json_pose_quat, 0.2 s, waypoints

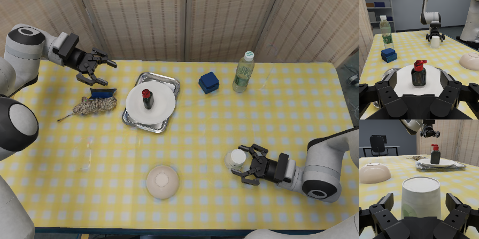R 335 -237 45, 40 90 -15, 91 -41 -1, 85. L 630 221 174, -31 -90 -31, -94 33 0, 72. Camera 126 -22 898, 40 -1 -92, -3 -100 0
{"right": {"position": [0.335, -0.237, 0.045], "rotation": [0.358, -0.637, -0.411, -0.545], "gripper": 0.085}, "left": {"position": [0.630, 0.221, 0.174], "rotation": [0.480, 0.468, -0.660, 0.340], "gripper": 0.072}}

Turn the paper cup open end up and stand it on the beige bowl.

{"right": {"gripper": 0.064}}
